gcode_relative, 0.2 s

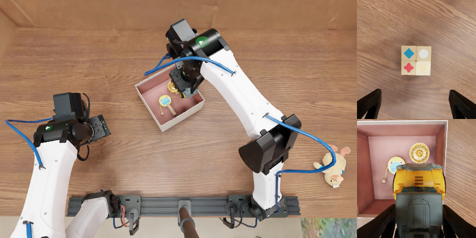R 393 3 181, 19 10 -98, 53 -85 1, 51. L 237 309 117, 26 13 -96, 43 -90 -1, 74. Camera 63 35 791, 31 -2 -95, 0 -100 2

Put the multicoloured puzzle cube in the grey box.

T1 G91 G1 X0.6 Y-0.1 Z-24.7 A-0.6 B1.2 C0.6 S33.8
T2 G91 G1 X4.3 Y3.0 Z-8.6 A0.0 B0.0 C0.0 S82.1
